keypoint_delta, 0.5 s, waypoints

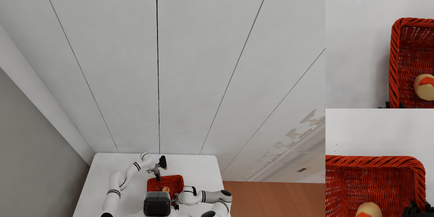R 91 1246 223, -18 98 3, 11 5 -99, 15. L -15 1246 399, 21 98 -6, 11 -8 -99, 16. Camera 1320, 1 73 69, 100 -1 0

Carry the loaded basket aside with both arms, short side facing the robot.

R541450523496500476500499507 L510449492503501525499499491
